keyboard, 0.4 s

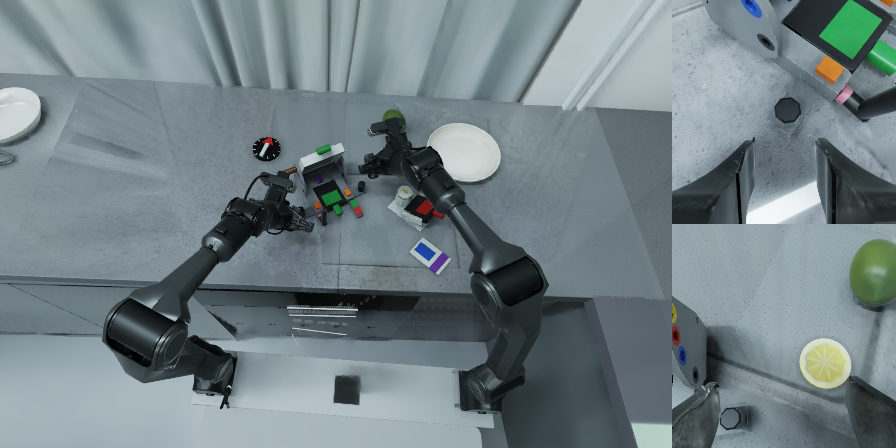R 116 753 578, -23 72 65, 94 -2 35, 69. L -98 804 452, 27 83 49, 90 -4 -42, 29. Camera 873, 1 88 47, 100 -1 0

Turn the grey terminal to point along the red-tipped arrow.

R> d18 f21 w16 k3 e1 l1 z7 L> d4 f5 s1 q3 j1
